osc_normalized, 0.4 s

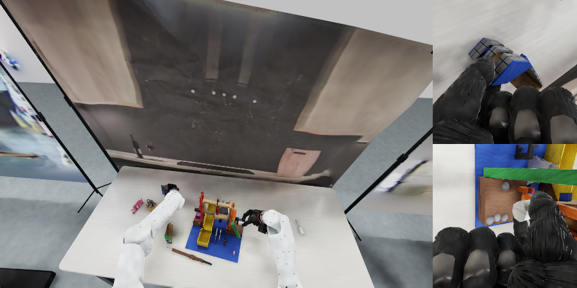R 445 -176 144, -24 88 -41, -67 16 72, 15, tips 0 -126 181, -7 -160 180, -4 -125 121, 9 -127 111, 20 -126 101. L 645 291 47, -1 9 -100, 92 38 2, 0, tips 12 134 178, 3 155 177, 1 125 124, 13 124 111, 23 124 101. Camera -57 -39 1274, 71 3 -71, 5 -100 1

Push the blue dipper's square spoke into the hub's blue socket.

[0.000, 0.000, 0.000, 0.000, 0.000, 0.000, 1.00, 0.000, 0.000, 0.000, 0.000, 0.000, 0.000, 0.000, 0.000, 0.000, 0.000, 0.000, 0.000, 0.000, 0.000, 0.000, -0.003, -0.002, 0.164, 0.002, 0.003, 0.000, 1.00, 0.000, 0.000, 0.000, 0.000, 0.000, 0.000, 0.000, 0.000, 0.000, 0.000, 0.000, 0.000, 0.000, 0.000, 0.000]
